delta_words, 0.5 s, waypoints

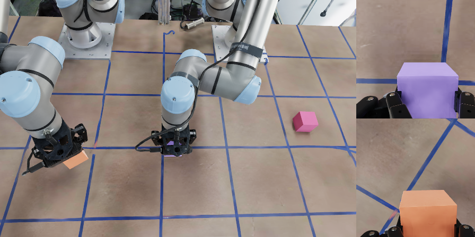R -282 663 258, 0 100 0, -81 0 -59, 53. L 24 728 313, 0 100 0, -100 0 -6, 55. Camera 795, 5 86 50, 100 -6 0

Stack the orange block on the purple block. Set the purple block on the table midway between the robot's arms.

R right 0 close 40 L left 27 down 9 away 17 cw 2 close 40
